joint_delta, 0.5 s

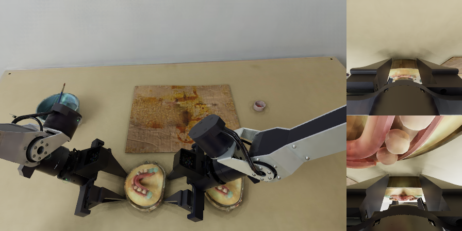R joints 60 106 47 10 -14 -16, 180 40 12, 11 67 -73, -99 16 -1, 52. L joints -21 88 30 -14 39 64, 192 149 12, -2 -68 -73, 100 -3 0, 52. Camera -66 46 515, 68 -4 -73, -6 -100 -1

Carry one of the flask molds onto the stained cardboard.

R510503529508494502499 L479495505507506483499
